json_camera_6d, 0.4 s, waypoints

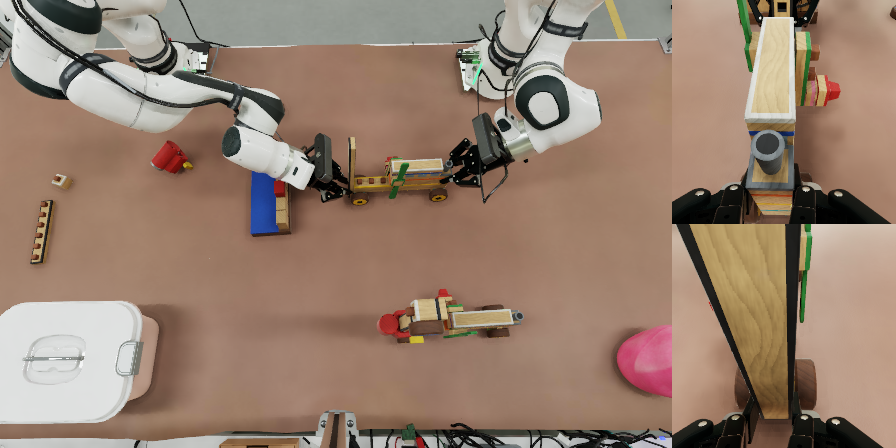R 31 -105 980, 74 21 64, 4 93 -36, 31. L 291 -132 939, -69 30 66, -5 -93 37, 32. Camera 933, -2 -35 -94
{"right": {"position": [0.031, -0.105, 0.980], "rotation": [0.670, -0.293, -0.682, 0.044, 0.933, -0.358], "gripper": 0.031}, "left": {"position": [0.291, -0.132, 0.939], "rotation": [-0.721, -0.219, -0.657, -0.053, -0.928, 0.369], "gripper": 0.032}}

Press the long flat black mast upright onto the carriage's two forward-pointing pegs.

{"right": {"position": [0.025, -0.102, 0.973], "rotation": [0.674, -0.291, -0.679, 0.042, 0.933, -0.358], "gripper": 0.000}, "left": {"position": [0.285, -0.132, 0.933], "rotation": [-0.722, -0.220, -0.656, -0.052, -0.928, 0.369], "gripper": 0.000}}
